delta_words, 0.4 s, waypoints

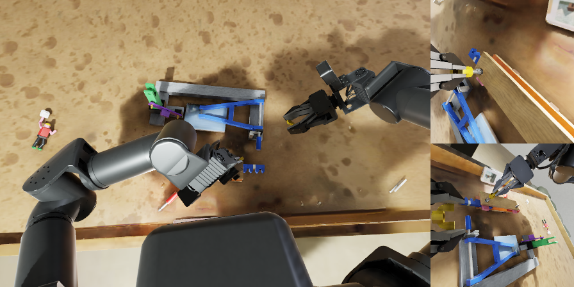R 223 698 287, -79 55 -27, -4 39 92, 43. L 61 727 176, 39 87 30, -62 1 79, 7. Camera 848, 0 95 31, 100 0 0

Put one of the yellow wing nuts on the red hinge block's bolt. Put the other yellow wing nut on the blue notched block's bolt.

R right 0 close 15 L down 8 tipaway 0 close 7
